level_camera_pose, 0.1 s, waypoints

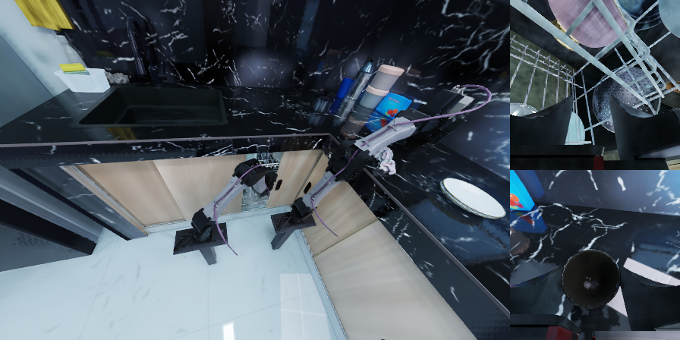R 755 250 532, 90 18 39, 40 1 -92, 78. L 62 690 677, -39 11 92, -58 74 -33, 55. Camera 335, 8 72 69, 99 -11 0
R689563383590518539540501408078 L516673419461511592442574467055

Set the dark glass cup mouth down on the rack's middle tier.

R674548380591510541541501409038 L510671414448504585450580466055
